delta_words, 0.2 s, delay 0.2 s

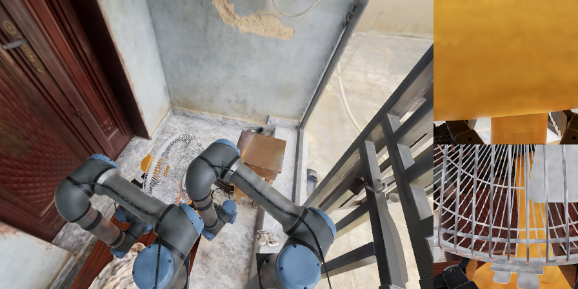R -194 1124 523, -93 -12 34, 33 6 94, 82. L -296 986 621, 58 -15 80, 80 -5 -60, 78. Camera 1153, 0 77 63, 100 0 0

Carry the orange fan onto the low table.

R left 12 down 6 near 11 ccw 3 L left 17 down 6 near 18 ccw 3 close 1
